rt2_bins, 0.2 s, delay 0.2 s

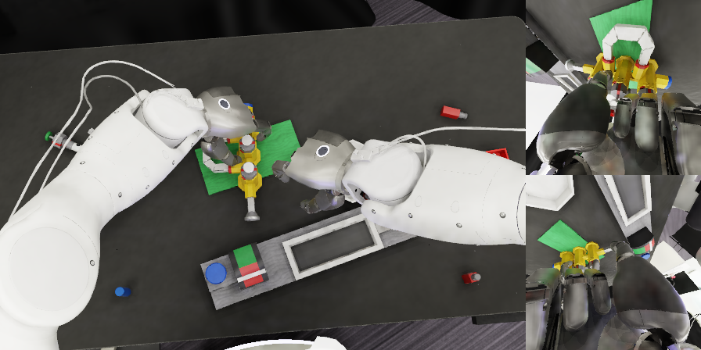R 420 -69 127, -9 15 -99, -88 -48 0, 42, tips -51 -72 201, -49 -122 199, -28 -76 99, -8 -78 92, 10 -84 81. L 522 11 69, -12 -11 -99, 68 -74 0, 45, tips -47 74 201, -46 129 202, -19 77 101, 2 79 94, 19 86 84. Camera 241 7 956, 25 -2 -97, -10 -100 0

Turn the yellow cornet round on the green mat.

0 128 128 128 128 128 128 136 128 128 128 128 128 128 128 128 128 128 128 128 128 128 128 128 127 128 129 128 128 255 128 128 128 128 128 128 128 128 128 128 128 128 128 128 128
